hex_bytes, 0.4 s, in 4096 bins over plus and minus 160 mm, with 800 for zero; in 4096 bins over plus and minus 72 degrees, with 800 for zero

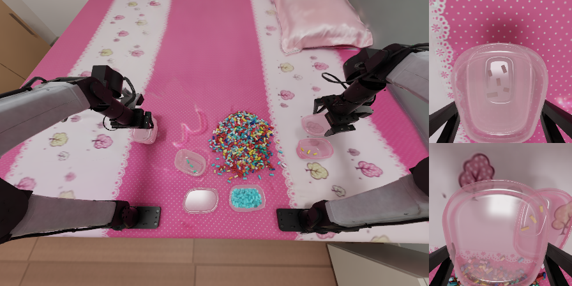R 406 429 270, 11 99 1, 13 -1 -99, 93. L -299 465 283, 1 98 22, 100 0 -3, 86. Camera 552, 0 92 40, 100 0 0

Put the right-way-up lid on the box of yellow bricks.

6809CD74C80884D84419B8008008008008008002BD
